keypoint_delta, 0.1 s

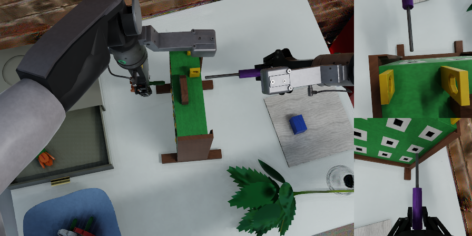R 177 849 359, -59 75 29, -9 -42 90, 17. L -64 860 340, 12 99 0, 6 -1 -100, 26. Camera 980, 0 96 29, 100 0 0

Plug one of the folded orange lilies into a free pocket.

R500500500498493515502507485 L507502500501500512501500490
